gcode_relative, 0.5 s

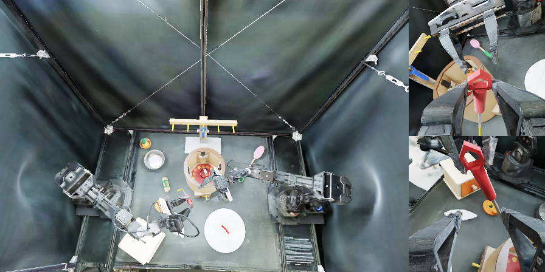R -16 -16 305, -37 83 -42, 88 46 13, 49. L -54 39 334, 55 -76 -35, -80 -37 -48, 27. Camera -204 -17 1252, 44 0 -90, 3 -100 1

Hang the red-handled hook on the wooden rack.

T1 G91 G1 X-9.6 Y3.4 Z-7.8 A-4.7 B4.4 C-2.0 S49.2
T2 G91 G1 X2.8 Y0.6 Z-4.3 A-9.8 B15.8 C-0.6 S0.0
